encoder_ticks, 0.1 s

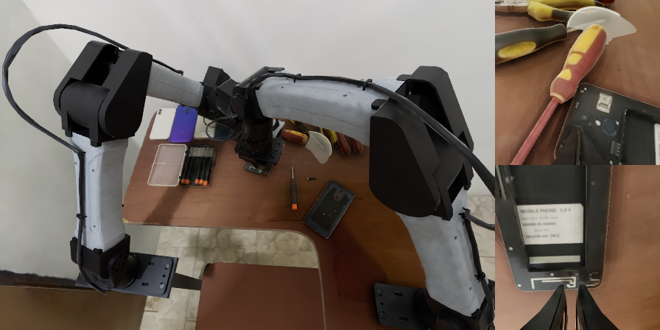R joints 51 133 110 -68 0 67, 281 38 34, -1 -1 -100, -28 -96 1, 10. L joints -16 132 81 -16 58 52, 403 42 21, -4 -87 -49, -99 -5 16, 0. Camera -17 7 542, 50 11 -86, 11 -99 -6
2629,3559,3299,1279,2049,2814,10,1861,3546,2971,1867,2707,2642,0

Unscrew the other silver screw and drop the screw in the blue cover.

2637,3557,3282,1294,2048,2811,10,1861,3550,2973,1863,2684,2639,0
